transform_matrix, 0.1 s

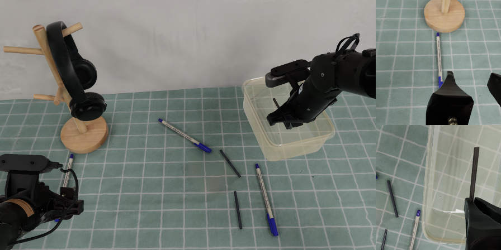R 447 -172 86, 26 8 -96, 34 -94 1, 4. L 288 299 97, 64 -4 -77, -9 -100 -2, 50. Camera 35 38 641, 60 2 -80, -1 -100 -4
right matrix: 0.906 0.337 0.256 0.447 0.329 -0.941 0.077 -0.172 0.267 0.014 -0.964 0.086; gripper: 0.004
left matrix: 0.766 -0.088 0.636 0.288 -0.079 -0.996 -0.042 0.299 0.637 -0.018 -0.770 0.097; gripper: 0.050

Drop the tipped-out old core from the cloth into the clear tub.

right matrix: 0.914 0.305 0.268 0.460 0.297 -0.952 0.074 -0.177 0.278 0.012 -0.961 0.087; gripper: 0.000
left matrix: 0.768 -0.086 0.635 0.288 -0.077 -0.996 -0.042 0.299 0.636 -0.017 -0.771 0.097
